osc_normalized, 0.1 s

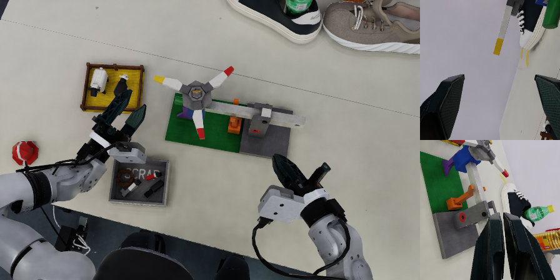R 293 -121 211, 67 67 -32, 59 -22 78, 3. L 348 167 148, 93 -34 11, 2 -25 -97, 66. Camera 79 -60 947, 28 8 -96, 27 -96 0

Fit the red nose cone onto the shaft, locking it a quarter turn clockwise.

[-0.005, 0.089, -0.015, 0.051, 0.027, 0.003, 0.93, -0.021, 0.028, -0.005, -0.052, -0.002, 0.051, -0.61]
